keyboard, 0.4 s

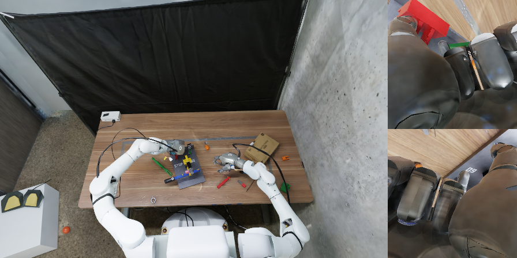R 128 1284 579, -37 93 -9, 32 4 -95, 43, tips -45 -139 233, -43 -192 235, -13 -144 130, 6 -146 130, 25 -150 123. L -138 1252 687, -28 80 54, 95 16 26, 40, tips -39 138 236, -38 186 236, -12 143 138, 9 144 134, 28 149 125. Camera 1391, -1 83 56, 100 2 0

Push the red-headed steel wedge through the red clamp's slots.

R> z3 L> d1 r10 w3 z4
